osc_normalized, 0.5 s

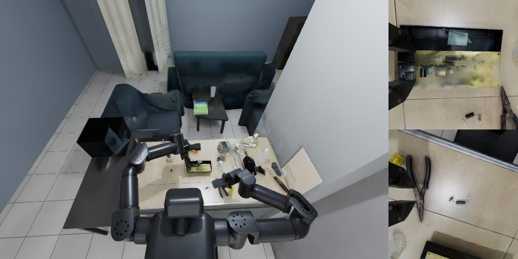R 324 -240 105, 17 16 -97, 91 37 22, 19. L 470 1 88, -19 -20 -96, -98 -5 21, 43. Camera -90 -58 1208, 64 2 -77, 2 -100 -1

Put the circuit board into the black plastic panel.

[0.000, 0.000, 0.000, 0.000, 0.000, 0.000, 0.61, 0.124, -0.032, -0.127, -0.007, 0.002, 0.003, 0.50]
